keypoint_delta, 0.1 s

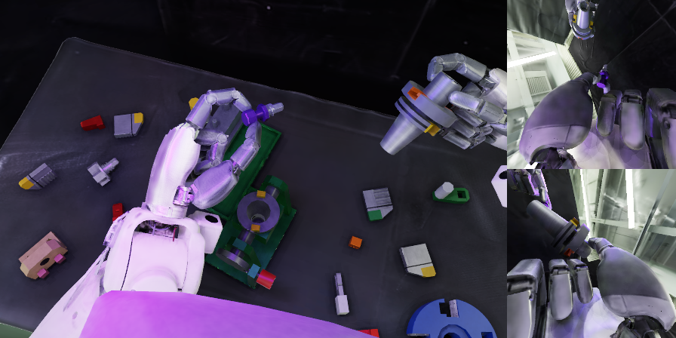R 227 428 286, -91 -40 -13, 30 -39 -87, 28, tips -44 -76 199, -42 -113 200, -21 -75 99, -2 -79 92, 15 -87 82. L -3 458 266, 88 -5 48, -48 -12 87, 15, tips -42 86 194, -42 110 196, -20 75 102, 0 77 96, 19 83 84. Camera 796, 0 92 40, 100 0 0

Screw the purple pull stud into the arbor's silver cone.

R484519503520465480504487529t500500500i500500500 L500500500506501488492498513t500500500i500500500r500500500
